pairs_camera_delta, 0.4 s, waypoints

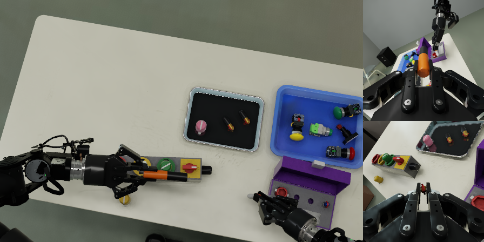R 213 208 1232, -62 -39 68, 78 -22 58, 13. L -73 130 1111, 98 9 17, -13 97 22, 23. Camera 1374, 0 -25 -97

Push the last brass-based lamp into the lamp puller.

R: position x=-101 y=-10 z=-46 rotation rx=-5.8 ry=-25.7 rz=+13.2 grip=-13 | L: position x=+1 y=-1 z=-1 rotation rx=+0.2 ry=+0.1 rz=+0.1 grip=-14
